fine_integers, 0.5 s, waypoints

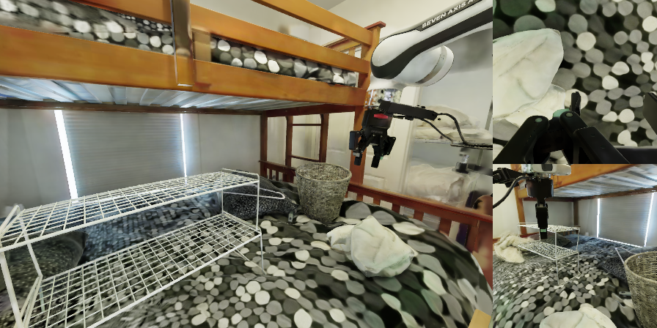R 381 -99 413, 3 16 -99, 40 90 15, 59. Camera 70 526 539, 84 -50 -20, -51 -86 -1
38090,-9884,41350,-6371,-30607,-2496,5889

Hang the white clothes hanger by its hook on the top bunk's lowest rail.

55834,-9177,33622,-16880,-27447,-3444,4023
